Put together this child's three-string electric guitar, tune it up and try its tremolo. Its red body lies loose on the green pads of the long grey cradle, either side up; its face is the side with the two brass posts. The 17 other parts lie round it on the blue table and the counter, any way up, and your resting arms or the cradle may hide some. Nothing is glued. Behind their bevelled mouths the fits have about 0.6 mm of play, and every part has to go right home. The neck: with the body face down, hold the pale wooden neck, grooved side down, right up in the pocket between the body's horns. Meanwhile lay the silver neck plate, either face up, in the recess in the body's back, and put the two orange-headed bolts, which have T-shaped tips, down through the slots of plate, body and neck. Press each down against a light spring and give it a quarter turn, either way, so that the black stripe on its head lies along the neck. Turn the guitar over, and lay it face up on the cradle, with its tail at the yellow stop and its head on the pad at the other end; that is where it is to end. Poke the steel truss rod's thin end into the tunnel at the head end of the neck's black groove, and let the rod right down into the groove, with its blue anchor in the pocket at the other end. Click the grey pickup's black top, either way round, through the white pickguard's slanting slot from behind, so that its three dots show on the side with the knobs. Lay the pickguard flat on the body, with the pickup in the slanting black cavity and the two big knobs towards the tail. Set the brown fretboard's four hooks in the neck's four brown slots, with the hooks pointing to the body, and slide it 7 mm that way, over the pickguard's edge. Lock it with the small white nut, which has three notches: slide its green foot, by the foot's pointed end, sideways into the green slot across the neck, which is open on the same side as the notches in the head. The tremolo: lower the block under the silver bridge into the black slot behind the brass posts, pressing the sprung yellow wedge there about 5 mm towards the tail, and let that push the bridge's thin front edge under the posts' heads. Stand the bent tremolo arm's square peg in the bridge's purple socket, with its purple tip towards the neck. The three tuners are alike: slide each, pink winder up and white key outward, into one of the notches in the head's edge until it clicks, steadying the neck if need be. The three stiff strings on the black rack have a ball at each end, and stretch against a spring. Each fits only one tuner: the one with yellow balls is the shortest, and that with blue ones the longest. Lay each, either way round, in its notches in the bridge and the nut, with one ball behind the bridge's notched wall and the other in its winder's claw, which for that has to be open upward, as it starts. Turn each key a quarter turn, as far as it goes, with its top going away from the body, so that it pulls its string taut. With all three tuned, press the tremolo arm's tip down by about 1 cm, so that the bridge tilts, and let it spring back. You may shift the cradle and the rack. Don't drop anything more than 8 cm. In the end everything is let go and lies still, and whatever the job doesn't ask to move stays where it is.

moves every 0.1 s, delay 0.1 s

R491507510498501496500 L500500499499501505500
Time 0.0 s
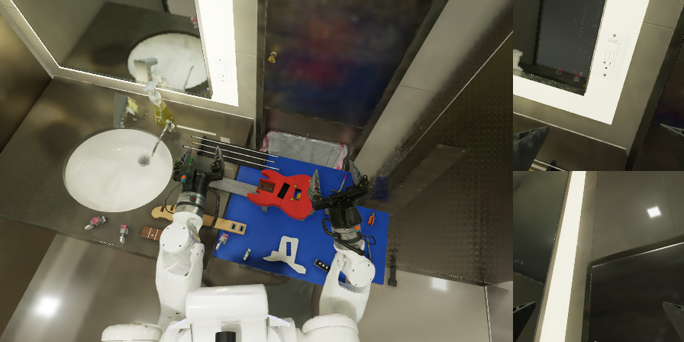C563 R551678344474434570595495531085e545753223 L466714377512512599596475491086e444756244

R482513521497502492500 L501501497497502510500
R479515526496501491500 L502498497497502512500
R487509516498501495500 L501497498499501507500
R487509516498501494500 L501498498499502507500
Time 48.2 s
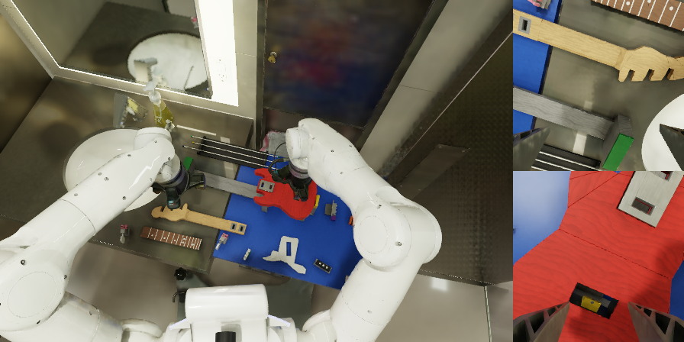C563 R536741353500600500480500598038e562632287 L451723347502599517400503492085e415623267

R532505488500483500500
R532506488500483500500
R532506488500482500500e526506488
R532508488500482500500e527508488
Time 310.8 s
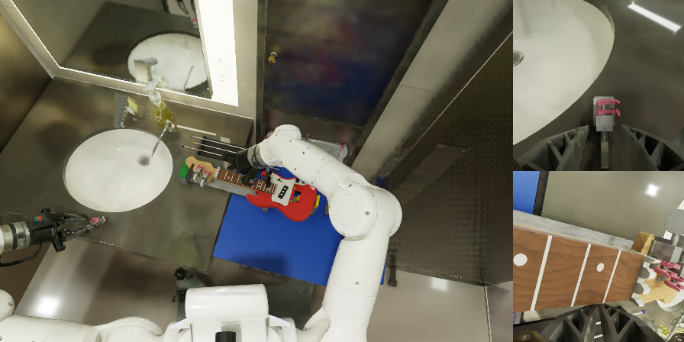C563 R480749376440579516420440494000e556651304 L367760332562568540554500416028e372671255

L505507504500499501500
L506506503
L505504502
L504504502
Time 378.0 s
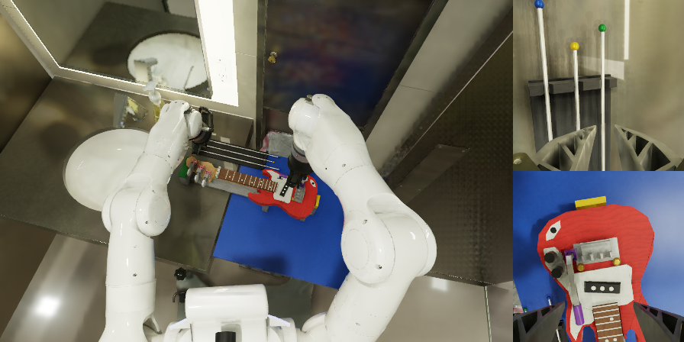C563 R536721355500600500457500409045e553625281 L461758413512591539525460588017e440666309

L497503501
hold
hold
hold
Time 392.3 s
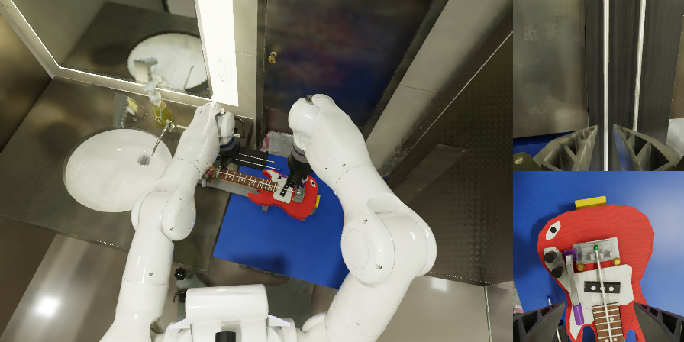C563 R536721355500600500458500409046e553625281 L487764396516597516526480595016e453673310

L500506500
L500508500
L501511501
L500512500
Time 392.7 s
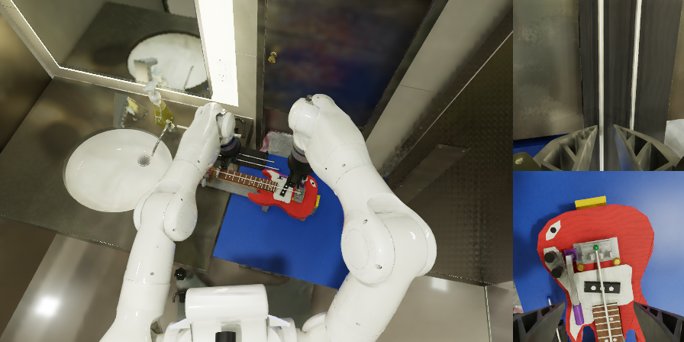C563 R536721355500600500458500409046e553625281 L487765396516597517526480594016e453675310

L500511498
L499506497
L499502499
L499502499
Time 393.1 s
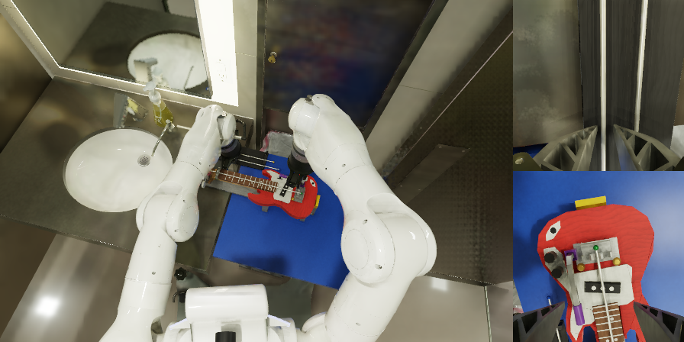C563 R536721355500600500458500409046e553625281 L488767396516597516526480594016e454677310

L499502499
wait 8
L500500499500500500484
L500500499500500500484
L500499500500499499494
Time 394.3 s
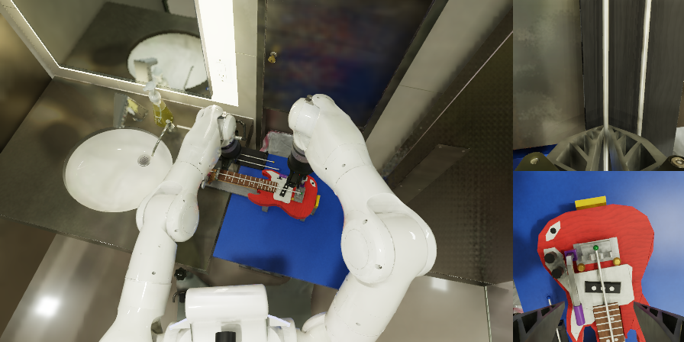C563 R536721355500600500458500409046e553625281 L488768396515597516526480594004e454677310

hold
hold
hold
hold
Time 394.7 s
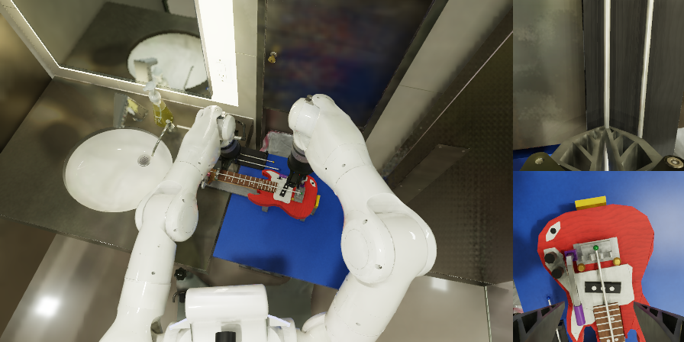C563 R536721355500600500458500409046e553625281 L487768396516597516526480595002e453677310

hold
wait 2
L501489500
L501479500
L508462495
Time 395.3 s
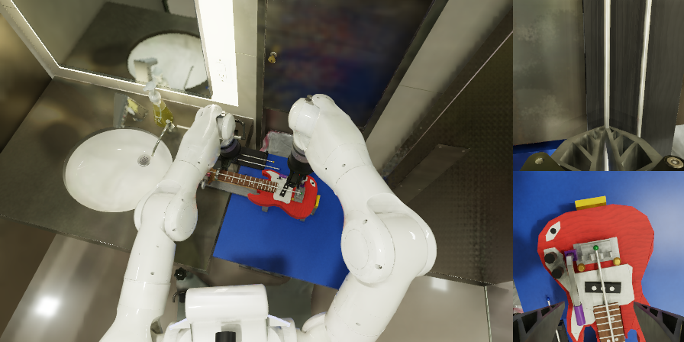C563 R536721355500600500458500409046e553625281 L488765396516597516525480595002e453674310

L514452489
L519446485
L519448483
L520455474
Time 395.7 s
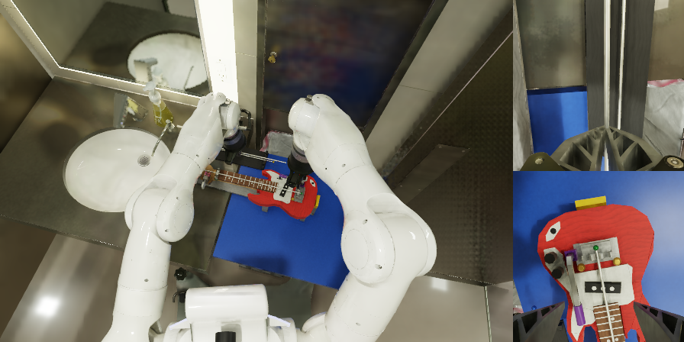C563 R536721355500600500458500409046e553625281 L493746391516597516525480595002e453660306

L520460466499501501498
L516478461497501502498
L512493465496501502498
L509501470496501502498e496488492
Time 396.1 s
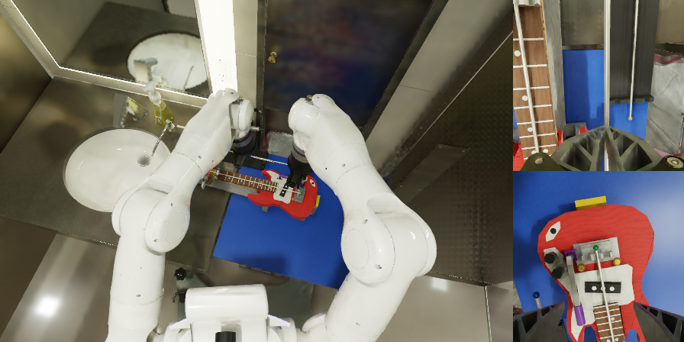C563 R536721355500600500458500409046e553625281 L500733378515598514525483595002e454645299

L507500479e495492495
L505506487498501500498
L502512492
L500513495498500501498
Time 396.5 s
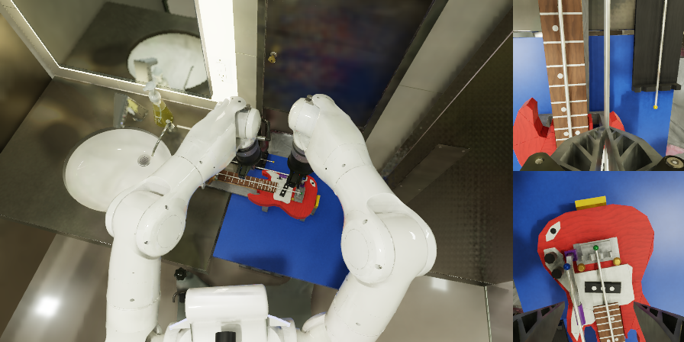C563 R536721355500600500458500409046e553625281 L503734371514598510526486596002e453642297

L500511496
L501508498
L500507498
L500508497499500500498
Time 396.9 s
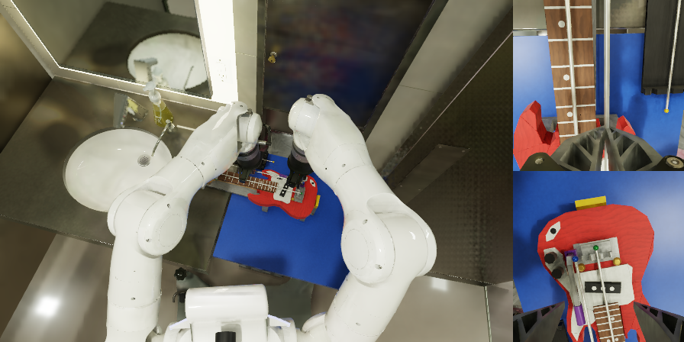C563 R536721355500600500458500409046e553625281 L503738369513599509526488596002e453643297

L500508497
L501507498499500500498
L500504499
hold
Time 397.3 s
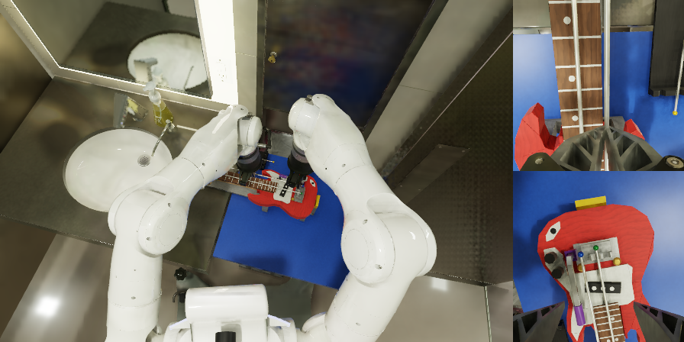C563 R536721355500600500458500409046e553625281 L503741368513599507526489596002e453644298

hold
hold
L499502499
L499505498
L498507496
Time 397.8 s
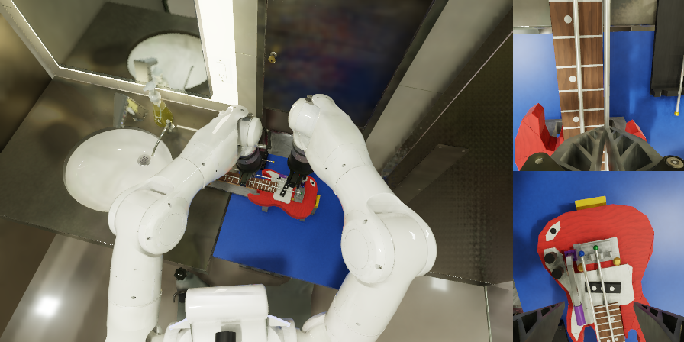C563 R536721355500600500458500409046e553625281 L503742367513599507526489596002e453644298

L498505497
L499502498
hold
hold
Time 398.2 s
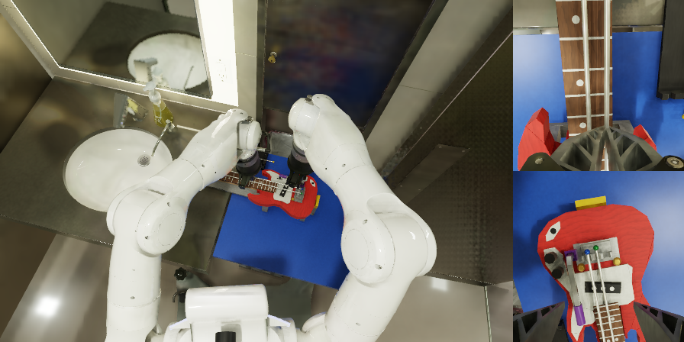C563 R536721355500600500458500409046e553625281 L503744366513599507526490596002e453644298

hold
L500502501500499500498
L500504501
L500507500
L500508500
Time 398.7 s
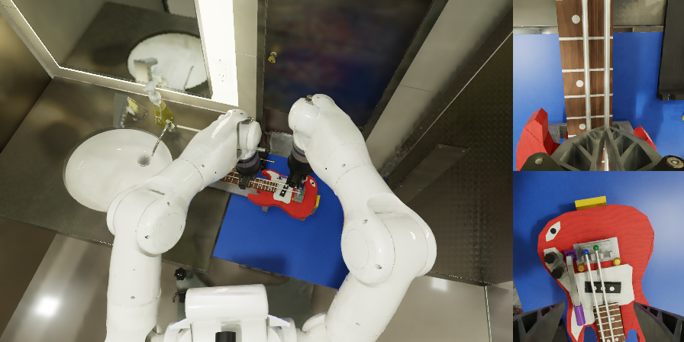C563 R536721355500600500458500409046e553625281 L503744367513599507526489596002e453644298

L499505499
L499503499
hold
hold
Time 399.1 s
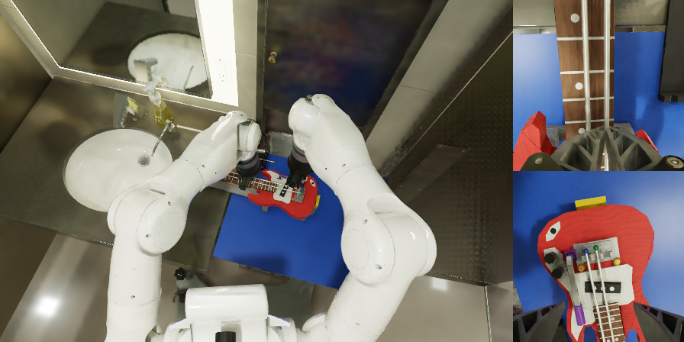C563 R536721355500600500458500409046e553625281 L503746367513599507526489596002e453644298

L500502500
L500503500
L500502500
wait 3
L500501500500500500514
L500501500500500500508
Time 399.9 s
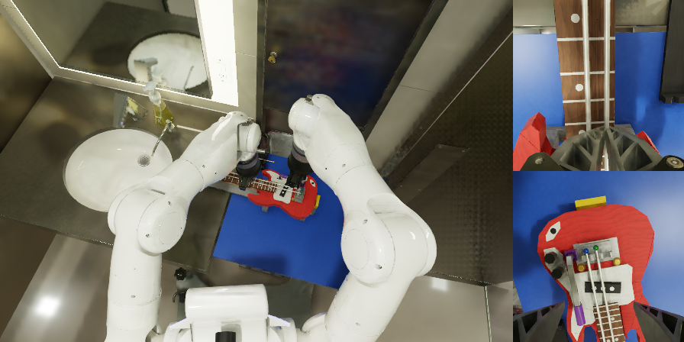C563 R536721355500600500458500409046e553625281 L503746367513599507525489596004e453645298

L499501499500500500505
L499501498
L499501498
hold
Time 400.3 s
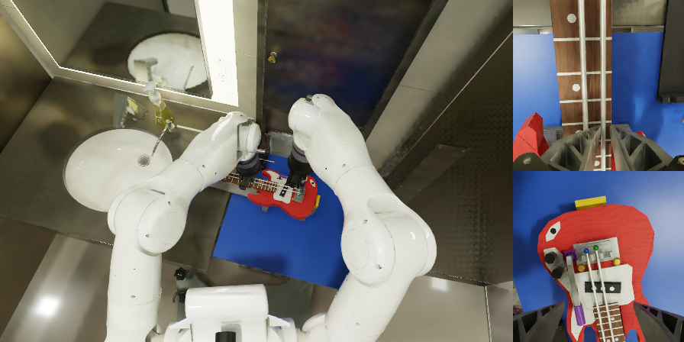C563 R536721355500600500458500409046e553625281 L503746367513599508525489596010e453644298

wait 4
L499490499
L497479498
L489476511502499501500
L481480522505499502500
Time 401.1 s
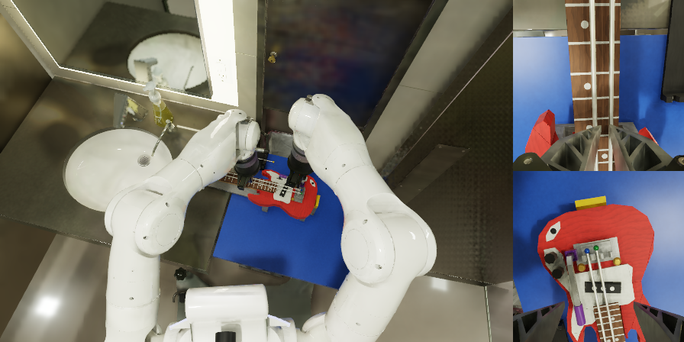C563 R536721355500600500458500409046e553625281 L501743366512599506526491596010e452643297

L476490530506499502500
L476496531506499502500
L477500530505499502500
L477502530505499502506
